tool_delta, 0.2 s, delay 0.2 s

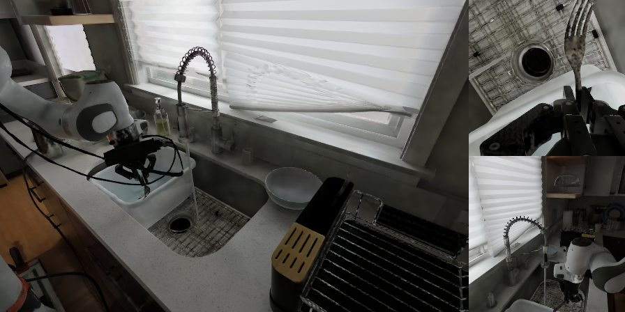R -317 494 647, 12 99 5, -91 13 -39, 8. Camera 543, -1 52 85, 100 1 0

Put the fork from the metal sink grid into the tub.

R440518495499502512492
